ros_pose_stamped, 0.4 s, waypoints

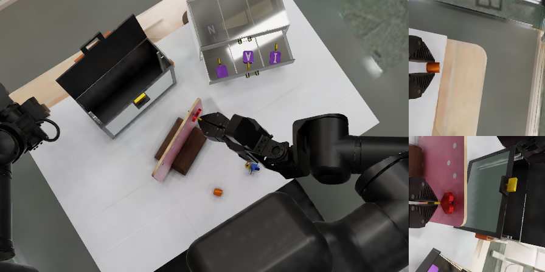R 338 -105 110, 68 34 -65, 45 -89 0, 4. L 580 232 58, 26 4 -97, 16 -99 0, 16. Camera 145 22 1338, 14 -9 -99, -54 -84 0
right_pose: {position: {x: 0.3382, y: -0.1054, z: 0.1105}, orientation: {x: -0.883, y: -0.211, z: -0.409, w: 0.096}}
right_gripper: {position: 0.0035}
left_pose: {position: {x: 0.5799, y: 0.2317, z: 0.0578}, orientation: {x: -0.988, y: -0.079, z: -0.131, w: 0.011}}
left_gripper: {position: 0.0164}

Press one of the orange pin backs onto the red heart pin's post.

right_pose: {position: {x: 0.3389, y: -0.1054, z: 0.1105}, orientation: {x: -0.882, y: -0.212, z: -0.409, w: 0.097}}
right_gripper: {position: 0.0000}
left_pose: {position: {x: 0.5655, y: 0.2316, z: 0.0660}, orientation: {x: -0.986, y: 0.020, z: -0.165, w: 0.001}}
left_gripper: {position: 0.0000}
